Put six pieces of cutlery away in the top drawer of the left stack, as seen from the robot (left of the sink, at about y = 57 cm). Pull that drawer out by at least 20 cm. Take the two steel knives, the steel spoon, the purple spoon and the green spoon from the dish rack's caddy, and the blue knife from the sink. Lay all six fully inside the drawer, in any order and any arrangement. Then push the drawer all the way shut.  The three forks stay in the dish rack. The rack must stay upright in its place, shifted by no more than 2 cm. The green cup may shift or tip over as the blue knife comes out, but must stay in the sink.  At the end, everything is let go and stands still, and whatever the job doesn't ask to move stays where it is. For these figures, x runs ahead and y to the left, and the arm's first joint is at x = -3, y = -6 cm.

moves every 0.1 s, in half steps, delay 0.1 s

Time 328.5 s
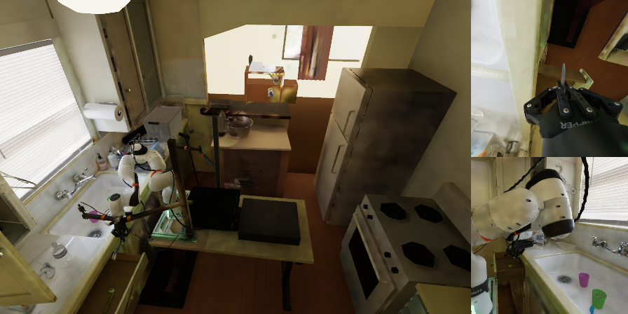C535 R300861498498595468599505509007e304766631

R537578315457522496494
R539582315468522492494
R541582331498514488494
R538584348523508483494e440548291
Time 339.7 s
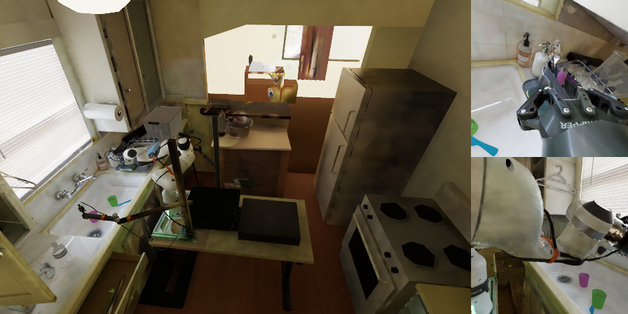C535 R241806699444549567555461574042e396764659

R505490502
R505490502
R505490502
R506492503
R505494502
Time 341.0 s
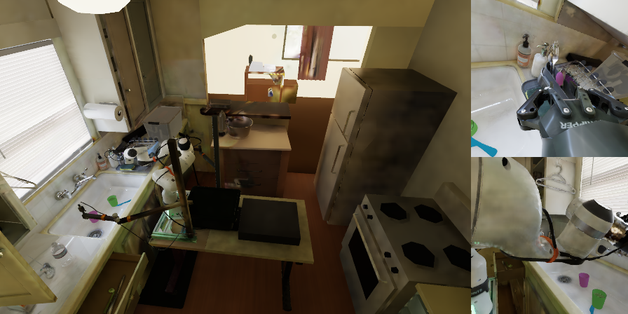C535 R241805700444548567555461574042e395765659

R453534548
R449538548
R448536544
R455530535
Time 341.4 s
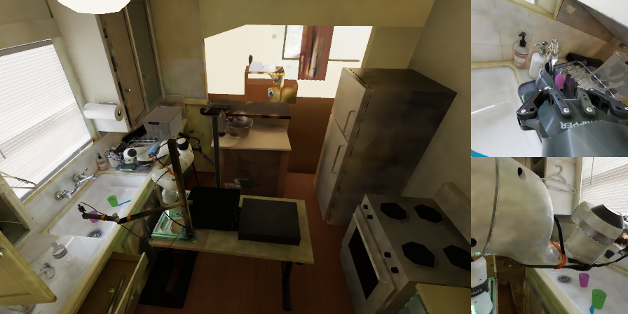C535 R237809706444548567555461574042e392767661

R463524529
R474516519
R482512512
R486510508
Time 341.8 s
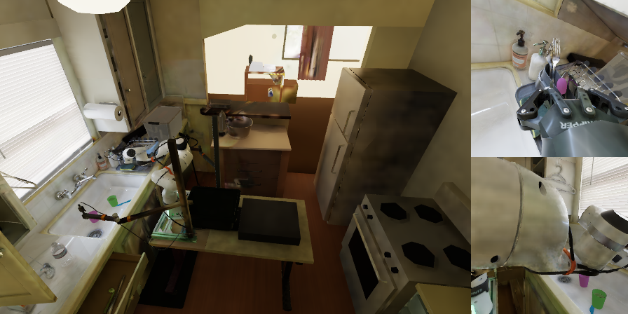C535 R234811709444549567555461574042e388768662

R487508505
R487510505502500499460
R488508504502500499460
R488506504500500500462
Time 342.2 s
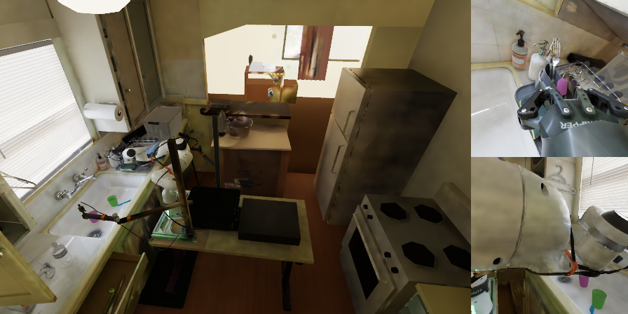C535 R234811709444548567555461574029e388769663

R490506503500500500472
R490504503500500500481
R492506502500500500491
R492506502500500500492
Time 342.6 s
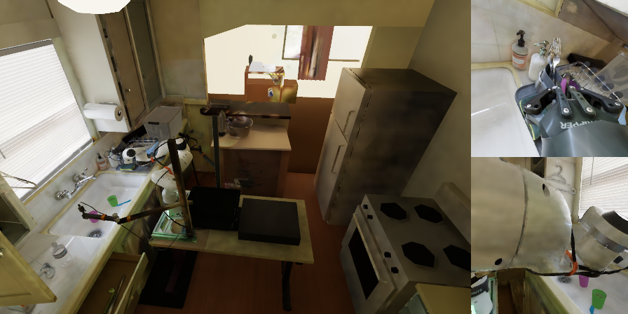C535 R234811709444548567555461574008e388769663

R492506502500500500492
R492504502500500500492
R493504504
R493504504
R493504504
R495504503
R492484502
R489464501
R487436500
R486414496
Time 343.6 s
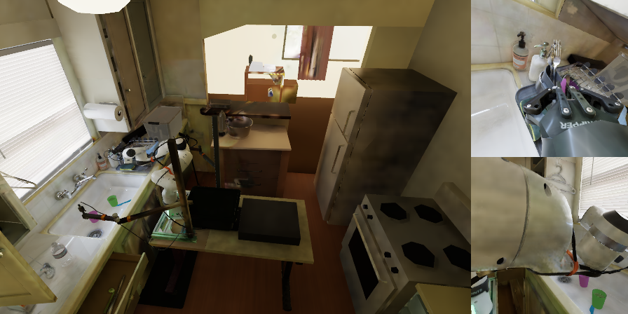C535 R232808709443547567555461574008e387768663

R492394493
R500382491500504496492
R510376490501504493492
R521378489502506492492
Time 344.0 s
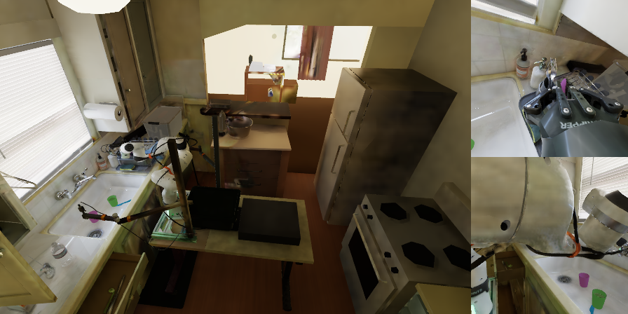C535 R230792707440547565554464576008e387764661

R528402492502508490492
R528428494502508490492
R524464498502508490492
R522488502502508490492
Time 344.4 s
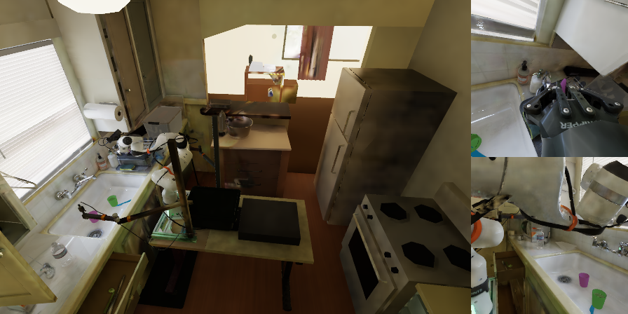C535 R231777705440546565554463576008e388758659

R518502504499508489492
R517506502499508489492
R515506503500508491492
R515504503500508491492
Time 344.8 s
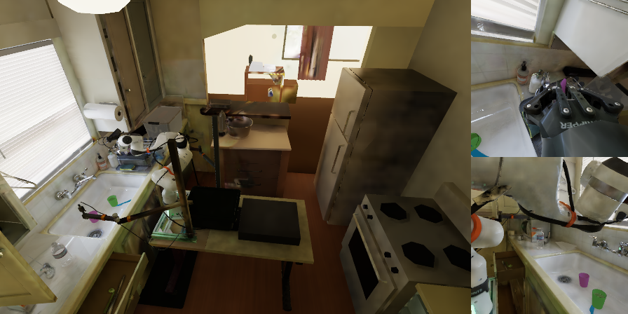C535 R232777705440546565554462576008e389756658

R515504503500508491492
R515504503500508491492
R515504503500508491492
R515504503500508491492
R513502502499506494492
R510498502500504496492
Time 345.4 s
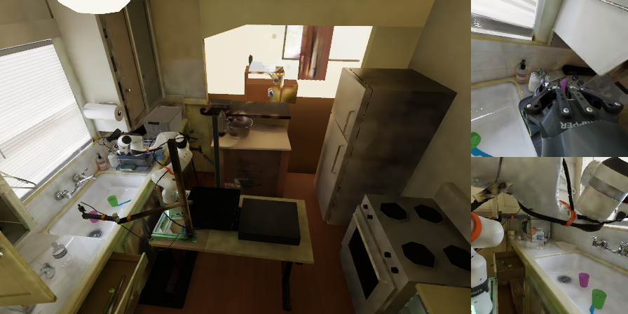C535 R233778706443548566554462575008e388755658

R507498501
R505500502
R504500500
hold
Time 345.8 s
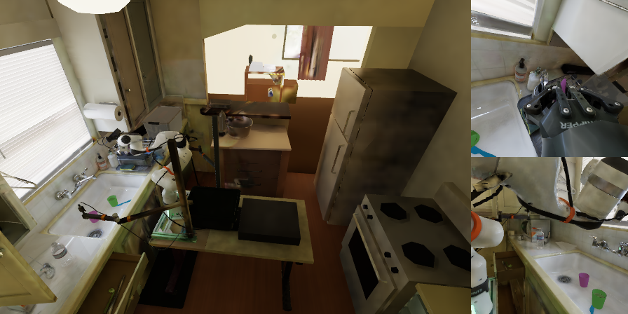C535 R233777706444548567554460574008e388753657

hold
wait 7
R510512460491508500492
R519520422484518500492
R528530371474526498492
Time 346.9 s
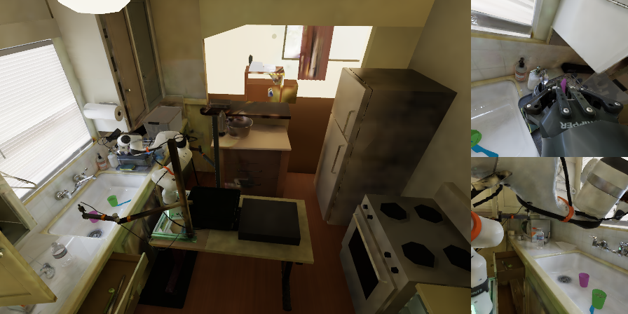C535 R235778703446552567557464574008e388752656

R535534341469532496492
R541538326467538497492
R540536324467540497492
R538536325467540497492
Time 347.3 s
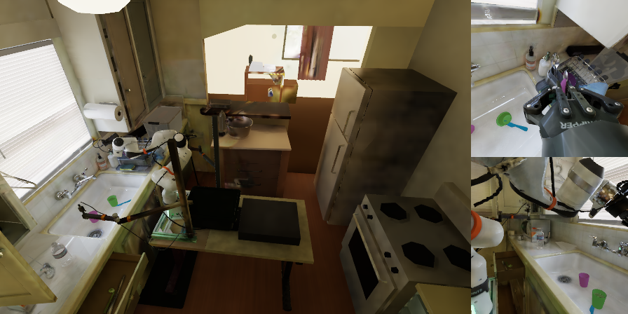C535 R241785677459565563568476569008e386746653

R534534330465540498492
R532530331466540500492
R528528333464540501492
R527528331464538501492
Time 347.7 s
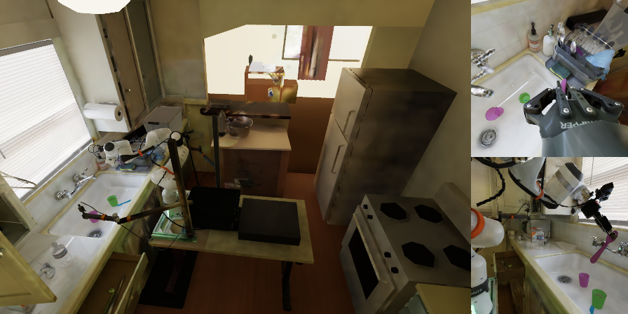C535 R247791653472577558579484559008e380740651

R527528331464538501492
R528530333464534501492
R528530333464532501492
R531534334464528501492
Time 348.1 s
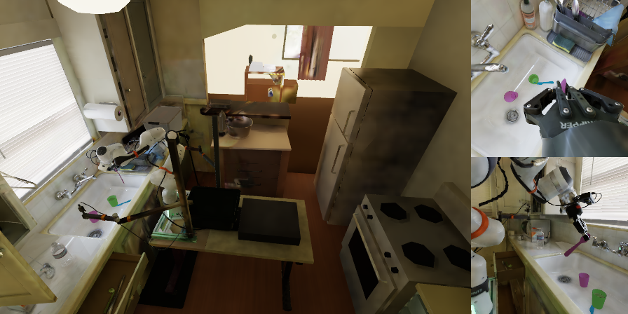C535 R254799623485588545590493543008e369736649

R534538334464524501492
R536542335464518501492
R538546334464514501492
R539552332462508502492
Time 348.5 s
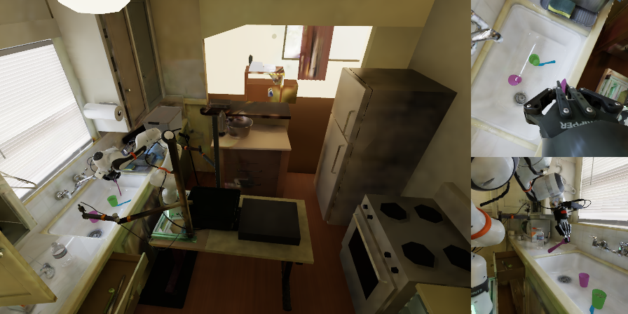C535 R261805601492594534594496533008e363735648

R539558327462502505492
R542564325459498504492
R547570325459494504492
R551572325459488504492
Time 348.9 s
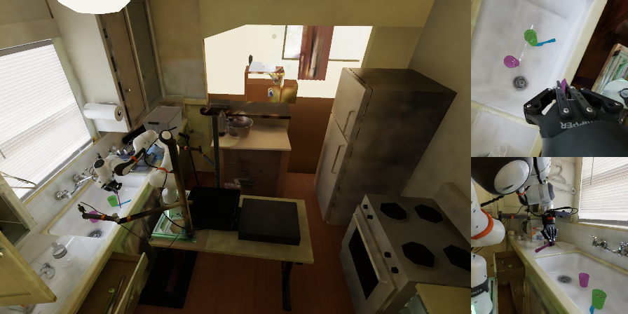C535 R271817575495598521596499529008e355737648

R554574326459484504492
R558574326459478504492
R557574327460476506492
R557576327461472507492
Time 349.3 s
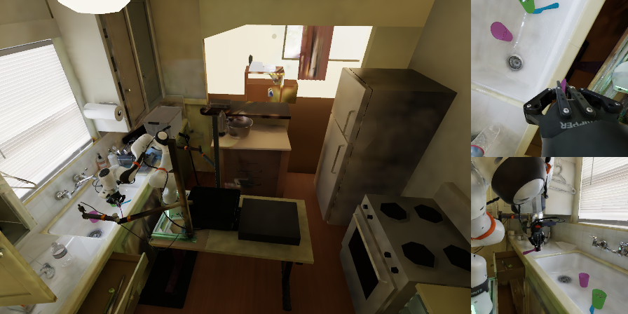C535 R283830553496600507594502535008e346740648

R558576326463472506492
R559576323463472506492
R560574320463472506492
R553574315461478507492
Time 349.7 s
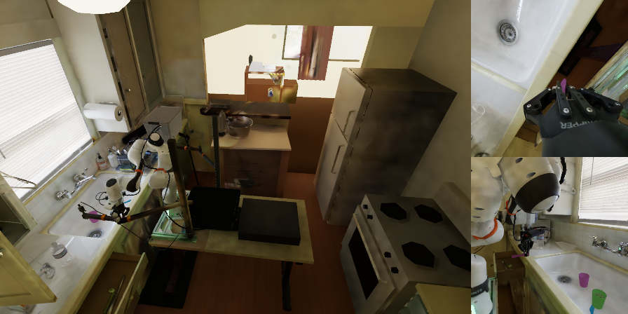C535 R293844531495600492589508544008e332744644

R546574314460484506492
R535576311459496504492
R521576307458504502492
R508574300457512500492
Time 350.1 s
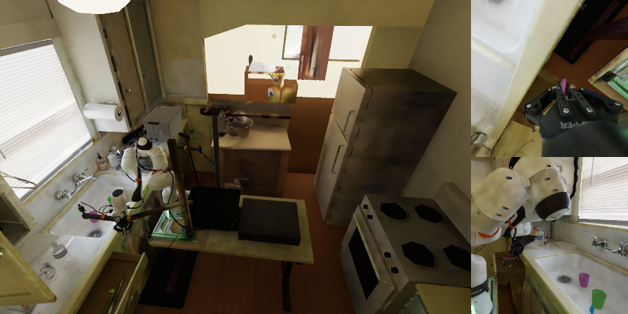C535 R301857508495597476589515543008e314749632

R503574294454518500492
R507580294457528496492
R516588298459534490492
R526594329472542486492
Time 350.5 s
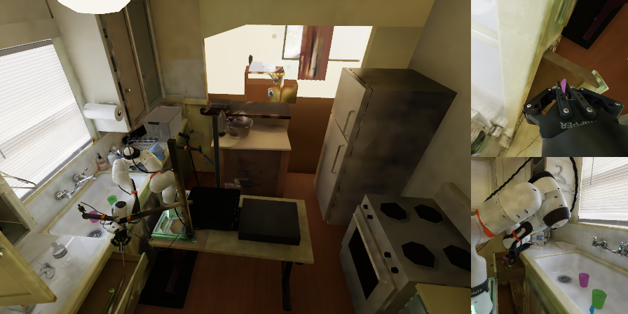C535 R299869485487592463594523524008e297760614

R530598361485550485492
R532600399499552485492
R534600420506552486492
R532596437503536489492
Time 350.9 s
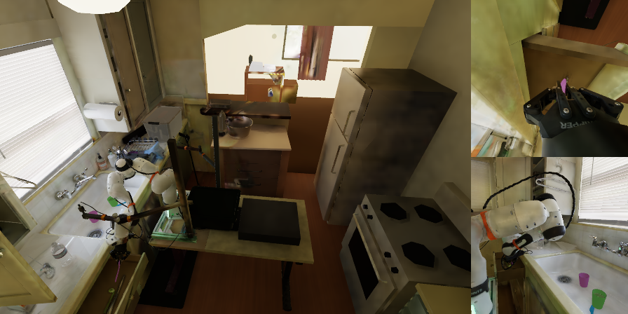C535 R300880473482592465598518499008e289773601

R529594448501520493492
R527580458498506496492e489562442
R527568465e493548454
R530548468495494498492
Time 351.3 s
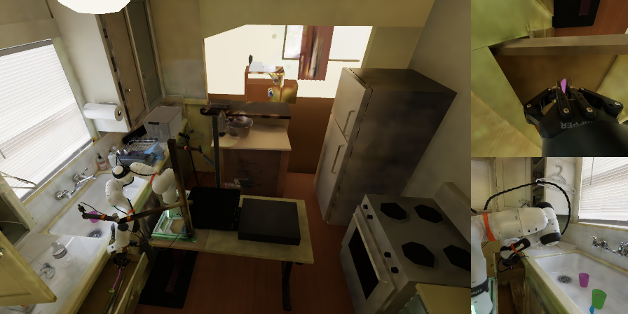C535 R300893470480594472597516484008e287781592

R532530467493492499492
R536520465492490498492
R538516466492490498492
R538516466492490498530
